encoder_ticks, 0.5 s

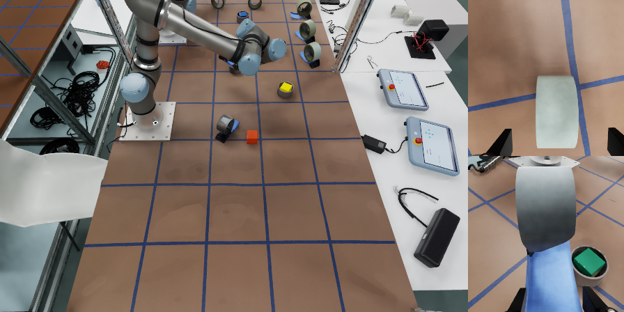R joints 84 -72 98 -79 -59 207, 451 -145 174, -47 58 -67, 73 68 9, 54. L joints -19 -87 -131 -52 77 -97, 304 682 120, 20 -4 -98, 21 98 0, 88. Camera 430 -1154 989, -1 50 -86, 100 0 -1
3003,1231,3165,1152,1382,4406,54,1836,1063,563,1458,2927,947,88

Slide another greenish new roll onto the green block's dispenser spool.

3003,1231,3165,1152,1382,4406,14,1825,1025,543,1518,2928,937,88
